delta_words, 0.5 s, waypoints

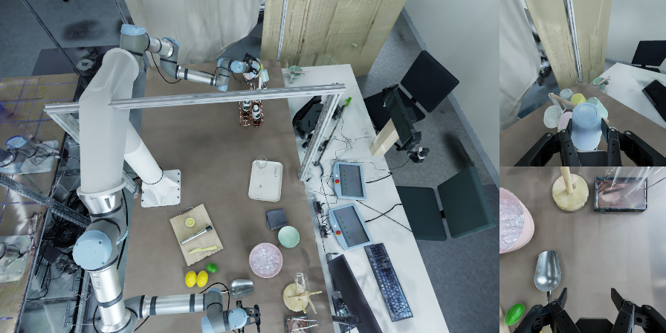R -38 1613 -53, 2 100 -1, 10 -1 -99, 87. L 39 1532 1642, 41 65 64, 79 10 -60, 59. Camera 1770, 0 89 46, 100 0 0

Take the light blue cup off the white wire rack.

L right 51 up 80 near 125 tipnear 5 ccw 3 tipleft 18 close 19
